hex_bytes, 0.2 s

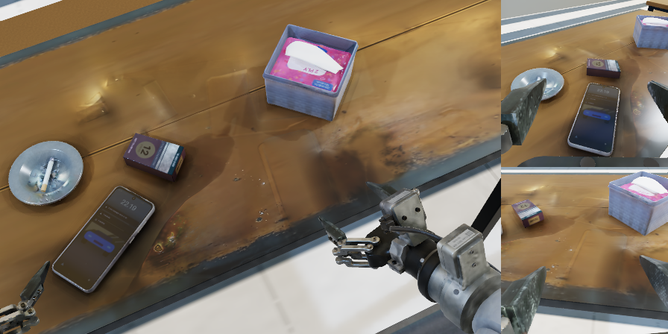R 97 739 386, -51 44 74, 81 -5 58, 85. L -330 690 296, 29 26 92, 95 -2 -30, 88. Camera 868, -4 85 52, 100 5 0

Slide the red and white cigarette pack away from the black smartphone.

85776E9388697B77A00E0800800800800800800000
